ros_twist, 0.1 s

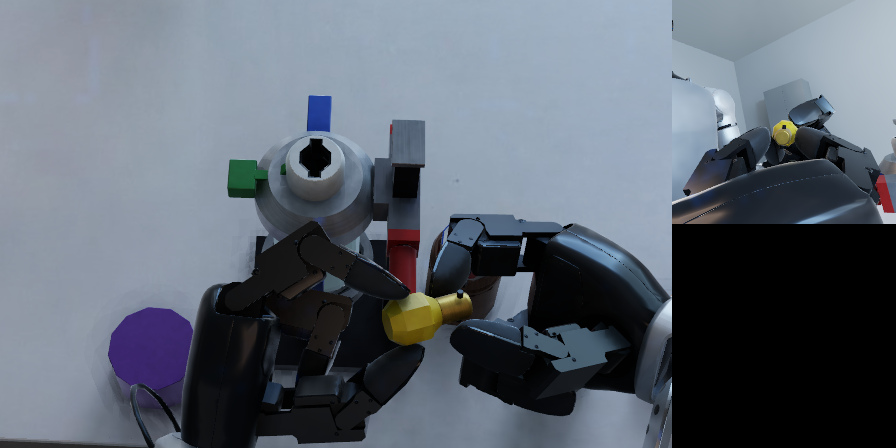R 285 -54 225, -32 85 43, 88 43 -21, 22, tips -14 61 126, -14 91 123, -50 35 57. L 277 -29 233, 11 -96 24, 79 23 56, 24, tips 5 64 125, 7 95 131, 44 38 56. Camera 4 -1 863, 46 1 -89, 2 -100 0

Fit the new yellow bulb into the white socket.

right_twist: {linear: {x: 0.021, y: -0.053, z: -0.030}, angular: {x: 0.00, y: 0.00, z: 0.00}}
right_gripper: {position: 0.030}
right_thumb: {thumb_x: 0.000, thumb_y: 0.000, thumb_z: 0.000}
right_index: {index_x: 0.000, index_y: 0.000, index_z: 0.000}
right_middle: {middle_x: 0.000, middle_y: 0.000, middle_z: 0.000}
left_twist: {linear: {x: 0.000, y: 0.000, z: 0.000}, angular: {x: 0.00, y: 0.00, z: 0.00}}
left_gripper: {position: 0.000}
left_thumb: {thumb_x: 0.000, thumb_y: 0.000, thumb_z: 0.000}
left_index: {index_x: 0.000, index_y: 0.000, index_z: 0.000}
left_middle: {middle_x: 0.000, middle_y: 0.000, middle_z: 0.000}
